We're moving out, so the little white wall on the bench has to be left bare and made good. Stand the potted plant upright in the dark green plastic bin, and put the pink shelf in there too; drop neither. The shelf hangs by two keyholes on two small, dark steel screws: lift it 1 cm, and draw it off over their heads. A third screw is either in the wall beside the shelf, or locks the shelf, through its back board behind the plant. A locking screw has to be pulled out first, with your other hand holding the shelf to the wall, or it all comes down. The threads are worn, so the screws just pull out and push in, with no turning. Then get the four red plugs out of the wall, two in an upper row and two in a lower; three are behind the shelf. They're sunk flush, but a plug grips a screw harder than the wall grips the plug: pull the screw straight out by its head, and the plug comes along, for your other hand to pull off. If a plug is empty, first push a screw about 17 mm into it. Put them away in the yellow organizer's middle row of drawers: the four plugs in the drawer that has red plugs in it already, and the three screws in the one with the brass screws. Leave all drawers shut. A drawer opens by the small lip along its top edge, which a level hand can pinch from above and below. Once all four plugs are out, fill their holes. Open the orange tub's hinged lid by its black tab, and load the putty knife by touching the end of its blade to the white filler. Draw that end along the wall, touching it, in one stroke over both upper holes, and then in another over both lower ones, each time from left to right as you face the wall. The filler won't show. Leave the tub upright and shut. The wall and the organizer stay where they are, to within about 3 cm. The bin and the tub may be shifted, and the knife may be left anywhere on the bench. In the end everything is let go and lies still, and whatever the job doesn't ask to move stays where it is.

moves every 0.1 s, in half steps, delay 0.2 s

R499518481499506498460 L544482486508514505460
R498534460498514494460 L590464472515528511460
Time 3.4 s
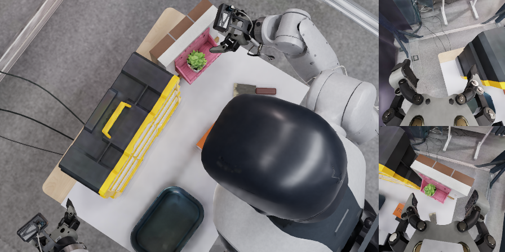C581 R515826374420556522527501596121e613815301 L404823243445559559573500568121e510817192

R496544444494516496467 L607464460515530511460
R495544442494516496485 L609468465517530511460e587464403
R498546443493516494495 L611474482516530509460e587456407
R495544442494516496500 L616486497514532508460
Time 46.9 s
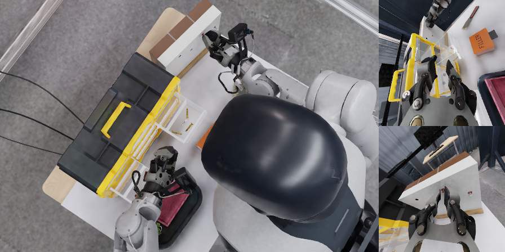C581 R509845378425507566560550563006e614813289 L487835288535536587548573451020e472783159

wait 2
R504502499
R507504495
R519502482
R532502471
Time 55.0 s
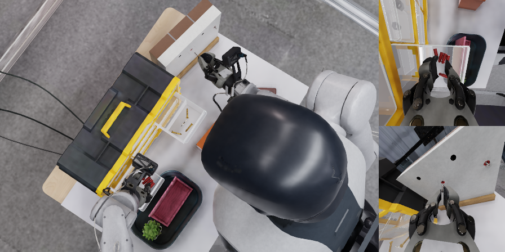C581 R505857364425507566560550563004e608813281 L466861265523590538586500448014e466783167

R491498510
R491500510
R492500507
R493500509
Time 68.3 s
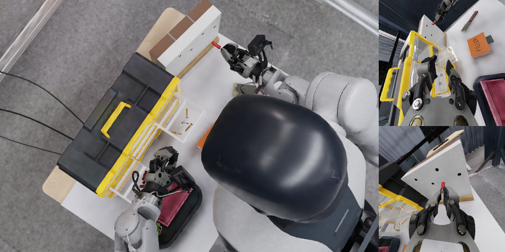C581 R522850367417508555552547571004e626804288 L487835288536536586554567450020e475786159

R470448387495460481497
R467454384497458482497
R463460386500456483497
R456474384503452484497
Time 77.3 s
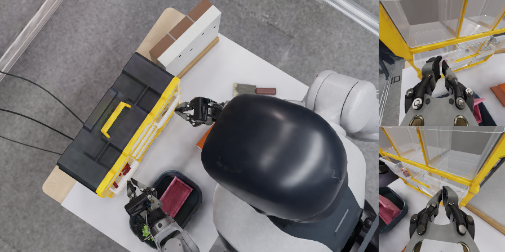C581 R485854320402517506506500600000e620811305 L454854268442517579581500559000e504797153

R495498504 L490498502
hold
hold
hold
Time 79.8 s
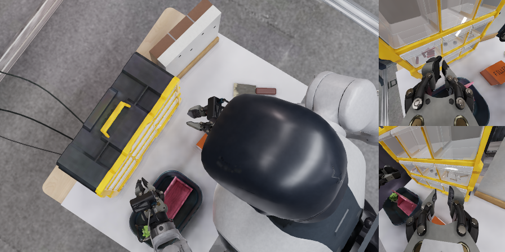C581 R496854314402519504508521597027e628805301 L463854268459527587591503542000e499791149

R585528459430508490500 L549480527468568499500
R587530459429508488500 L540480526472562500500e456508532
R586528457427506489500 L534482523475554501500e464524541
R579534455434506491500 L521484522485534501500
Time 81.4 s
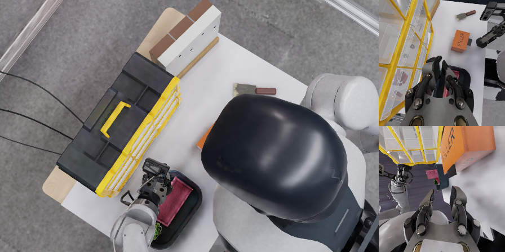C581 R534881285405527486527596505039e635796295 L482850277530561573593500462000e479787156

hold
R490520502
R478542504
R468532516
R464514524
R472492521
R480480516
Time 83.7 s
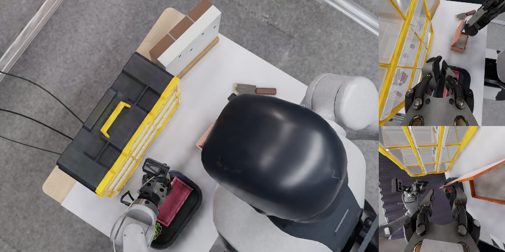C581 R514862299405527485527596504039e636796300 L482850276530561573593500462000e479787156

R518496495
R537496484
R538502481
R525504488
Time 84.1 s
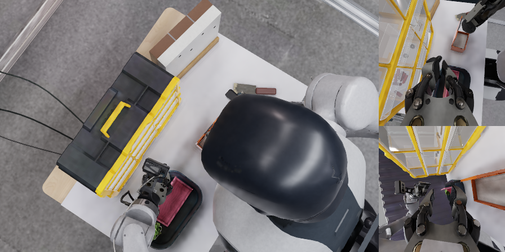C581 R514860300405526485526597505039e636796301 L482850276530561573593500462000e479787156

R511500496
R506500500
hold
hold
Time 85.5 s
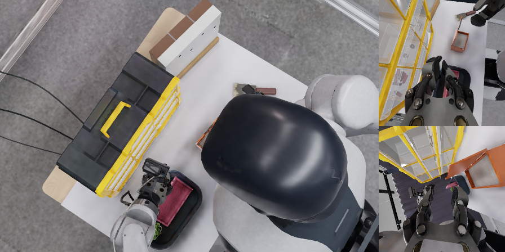C581 R525860307405529490530591471047e642788302 L482850276530561573593500462000e479787156

R581510578432532479500
R583518578437536470500e520454490
R584528575443538462500e516460479
R582532576449542455500
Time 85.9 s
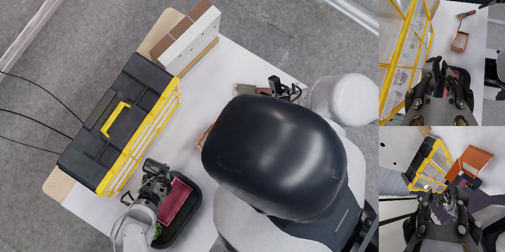C581 R539862321407536495528562427047e647779306 L482850276530561573593500462000e479787156

R582536576453542449500
R576544565462540444500
R573552558469536441500
R554558535482524442500
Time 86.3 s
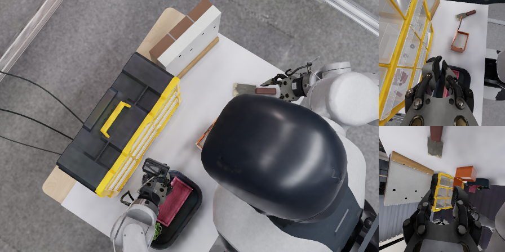C581 R557870337424565501515518403047e649773303 L482850276530561573593500462000e479787156

R538562522494512445500e478556508
R517544506498506462500e479550508
R501526504500504478500
R497512499498502490500
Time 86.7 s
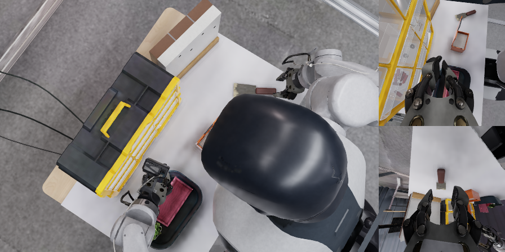C581 R573884345464593501499501400047e647779304 L482850276530561573593500462000e479787156

R492502501
R496500501
hold
hold
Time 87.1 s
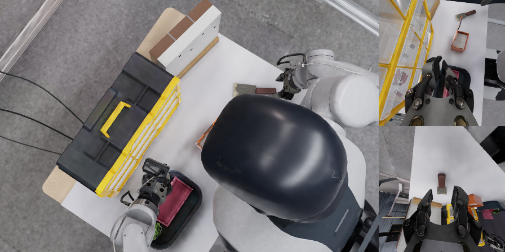C581 R573886345470595501498501400047e645783305 L482850276530561573593500462000e479787156

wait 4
R483526500501502502500
R468550501
R467554502501504502500
R469548503
R479538501
R485530501
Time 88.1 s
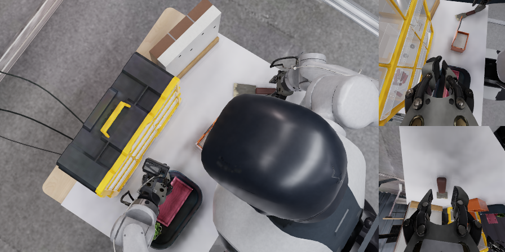C581 R568894345470595502496501400047e642789306 L482850276530561573593500462000e479787156

R493516503500502500460
R496504501500502500460
R499500498500502500464
R501500497500502500477
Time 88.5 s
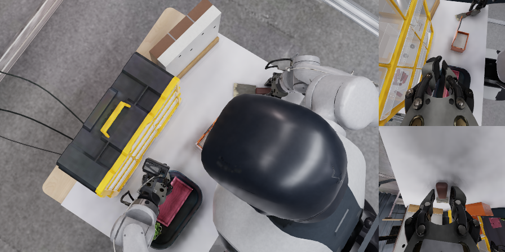C581 R565899345469595503496501400030e638794307 L482850276530561573593500462000e479787156

R502502499500500500477
R502500499500500500477
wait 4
R499468498500500511490
R497434499501500521490
R492414497509490540490
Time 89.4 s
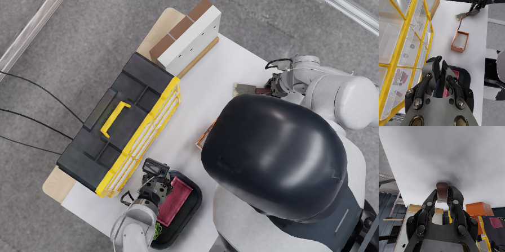C581 R565898345467594503495501400024e639793307 L482850276530561573593500462000e479787156

R484412491515482556490
R487416483519478561490
R485418482524476564490
R483430483534470556490
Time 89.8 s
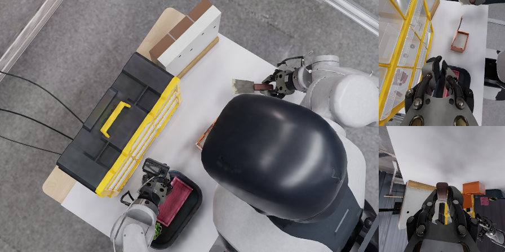C581 R559881345436577505503509400024e646782303 L482850276530561573593500462000e479787156

R482442481543468546490
R476456477554466531490e498504494
R476466475565466520490
R470464477571468518490
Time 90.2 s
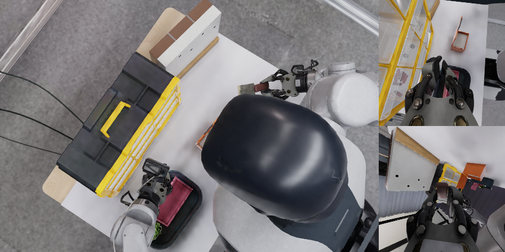C581 R555867342412548505514535407024e648777303 L482850276530561573593500462000e479787156

R470466477572468515490
R469466475572466515490
R469466475572466515490
R467468474574468515490
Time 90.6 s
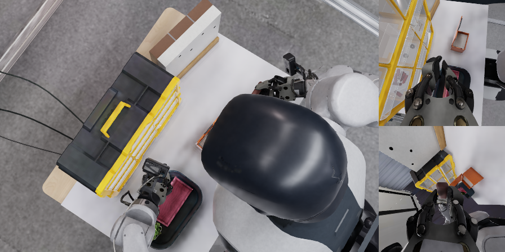C581 R550860337406535503527578443024e647778301 L482850276530561573593500462000e479787156

R465472475573470513490e489518470
R463474469575470512490e484524459
R459476471578472513490
R456480463575474512490
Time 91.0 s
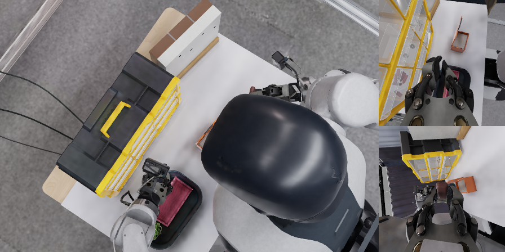C581 R544854330404526493526596508024e646781297 L482850276530561573593500462000e479787156

R454484462575474512490
R450486459577476511490
R448486460577476511490
R448484460575476512490e454520434
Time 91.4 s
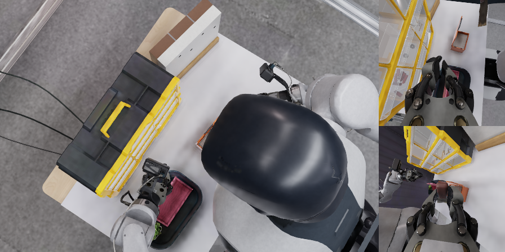C581 R536852320404526486511577563024e640786285 L482850276530561573593500462000e479787156

R447486460577476511490e476506464
R447502434579474511490
R445518416579472511490
R455530421561478509490e514500527
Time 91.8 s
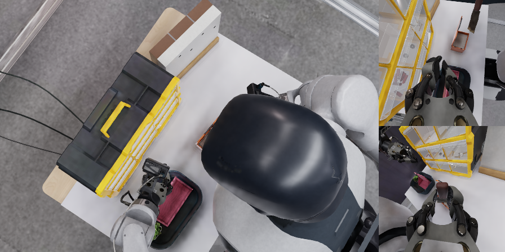C581 R527851313406529484495535593024e632790274 L482850276530561573593500462000e479787156

R470536432540482509490e513508536
R491530459512488504490
R496520491
R496508501
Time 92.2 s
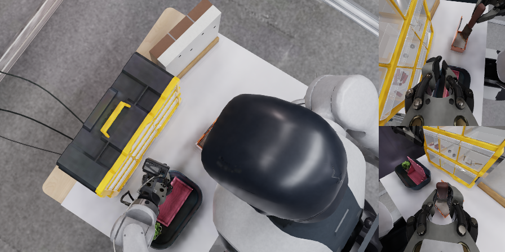C581 R521857300406531483482501598024e634790276 L482850276530561573593500462000e479787156

R496502501
R496498501
hold
hold
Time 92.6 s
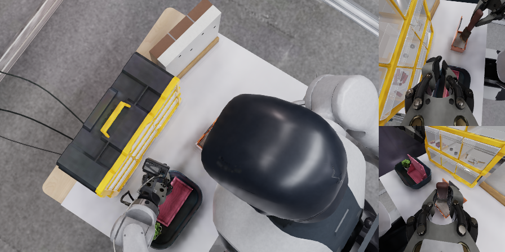C581 R520859300406530482482500598024e633792278 L482850276530561573593500462000e479787156

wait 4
R500506500
R499510503
R499508503
R498508501
R500510500
R500508500
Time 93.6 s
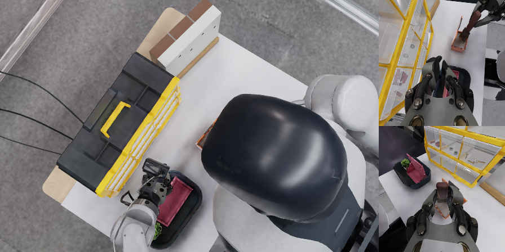C581 R520861300406530482481500598024e633793278 L482850276530561573593500462000e479787156

R499508503
R499510503
R499508503
R500500500
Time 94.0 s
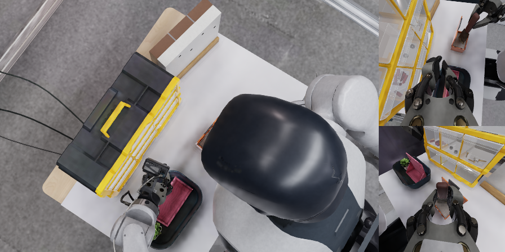C581 R520862300406530482481500598024e632794279 L482850276530561573593500462000e479787156

R500500500500500500490
hold
hold
hold
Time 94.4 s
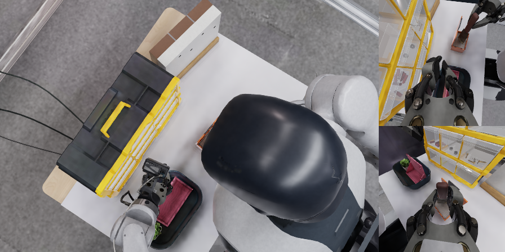C581 R519862300406529482481500598024e632794279 L482850276530561573593500462000e479787156

hold
hold
R500504500
hold
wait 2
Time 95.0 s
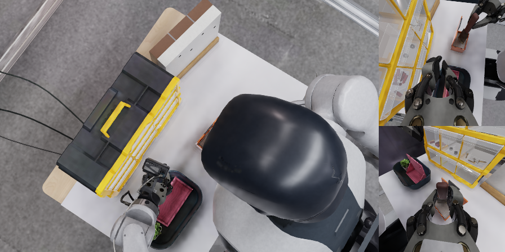C581 R519862300406529482481500598024e632794279 L482850276530561573593500462000e479787156

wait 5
R503470501
R503436501497502499490
R508422510477510502490
R514432520458518501490
R522444535441528501490e509468479
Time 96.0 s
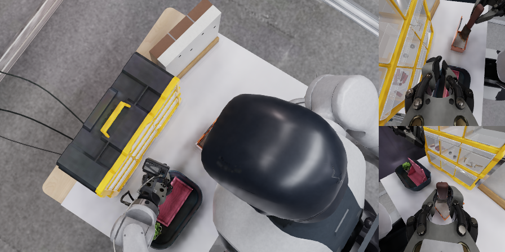C581 R519854301406528482483504598024e633791277 L482850276530561573593500462000e479787156

R524448542428534502490e519466493
R529458543426532502490
R526458546427534504490
R517472566433538510490e527484532
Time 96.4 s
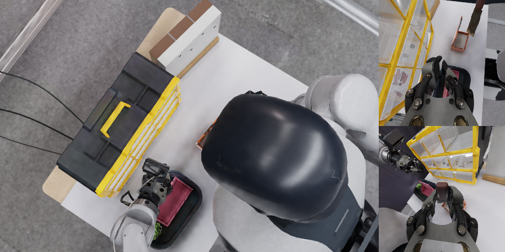C581 R522844307403522490500542591024e635785273 L482850276530561573593500462000e479787156

R510486584437540515490e521504543
R503504597442540522490
R493510612447546524490
R488512620450548525490
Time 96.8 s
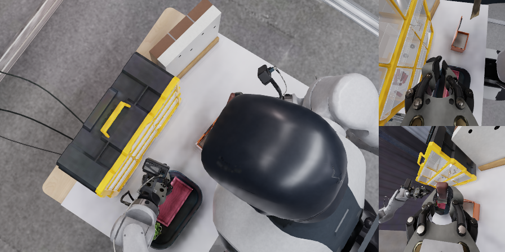C581 R526838325401511513516585550024e638784277 L482850276530561573593500462000e479787156

R484508617450550527490
R470516612462554525490
R456518604477556524490
R441518593489556521490
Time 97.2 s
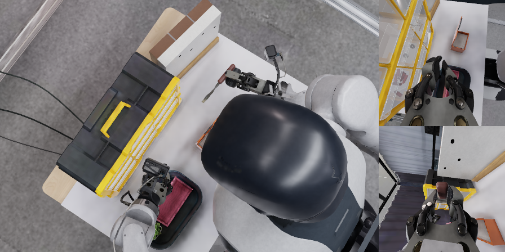C581 R525842349411505545511599511024e631794279 L482850276530561573593500462000e479787156

R435520582496554517490
R445510553498532511490
R462498529498510507490
R487496516
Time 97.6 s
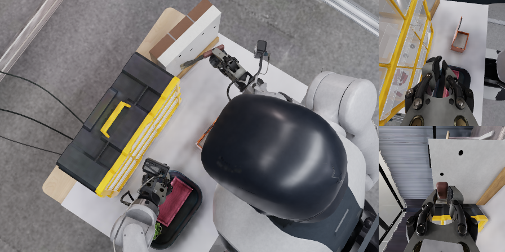C581 R515846367432500574502600501024e612808275 L482850276530561573593500462000e479787156

R496496506
R499496503
R499496503
hold
